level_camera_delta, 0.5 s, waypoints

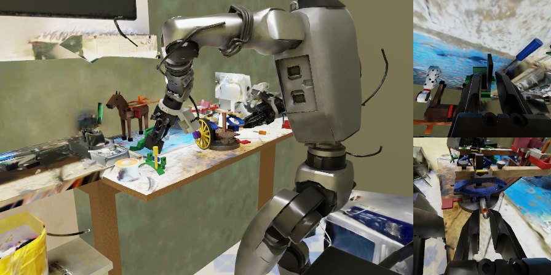R 114 255 973, -83 37 -41, -44 0 90, 13. L -130 259 851, -40 90 16, -36 1 -93, 20. Camera 302, 0 29 96, 100 0 0

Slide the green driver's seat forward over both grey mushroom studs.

R500500500500500500500 L497511500500500500500
